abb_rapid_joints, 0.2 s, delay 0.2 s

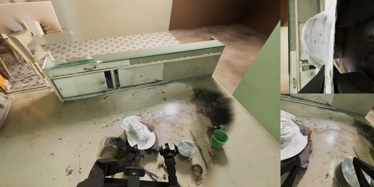R joints 4 11 3 -104 5 2 32, 446 -237 294, 93 -2 -37, 9 -96 28, 99. L joints 35 -10 -98 44 -24 38 -33, 504 37 127, 95 -24 -22, -22 3 -98, 13. Camera -108 -43 1455, 70 5 -71, 7 -100 0
T_ROB_R: MoveAbsJ [3.7,10.8,3.3,-104.3,5.3,2.3,32.1], vmax, fine, tool0;
T_ROB_R: g_MoveTo 98.9;
T_ROB_L: MoveAbsJ [34.8,-10.3,-98.4,44.2,-24.3,38.5,-32.5], vmax, fine, tool0;
T_ROB_L: g_MoveTo 13.5;

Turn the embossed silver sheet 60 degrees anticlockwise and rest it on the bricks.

T_ROB_L: MoveAbsJ [33.7,-9.9,-99.0,43.1,-24.2,36.7,-32.8], vmax, fine, tool0;
T_ROB_L: g_MoveTo 0.0;
